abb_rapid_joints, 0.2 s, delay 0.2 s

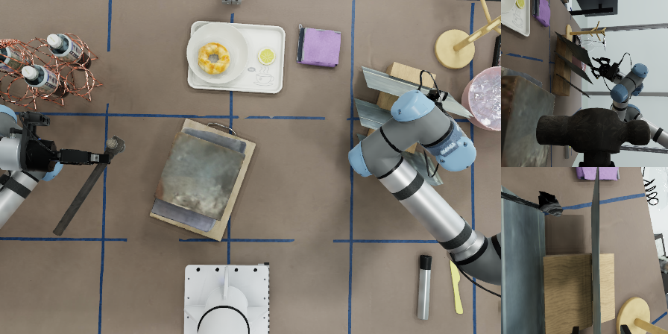R joints 58 -61 94 -260 263 -206, 602 -548 205, 52 -17 -84, 80 -24 55, 42. L joints -57 -110 -77 -226 -134 -131, 441 283 336, -5 -98 -18, -1 -18 98, 22. Camera 379 -41 1300, 4 -3 -100, 0 -100 2
T_ROB_R: MoveAbsJ [58.5,-60.8,94.3,-259.5,263.4,-205.5], vmax, fine, tool0;
T_ROB_R: g_MoveTo 41.8;
T_ROB_L: MoveAbsJ [-56.6,-110.1,-77.0,-226.2,-133.9,-130.8], vmax, fine, tool0;
T_ROB_L: g_MoveTo 22.1;

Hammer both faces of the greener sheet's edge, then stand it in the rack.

T_ROB_R: MoveAbsJ [58.0,-59.5,87.2,-253.5,263.7,-205.0], vmax, fine, tool0;
T_ROB_R: g_MoveTo 42.5;
T_ROB_L: g_MoveTo 0.0;
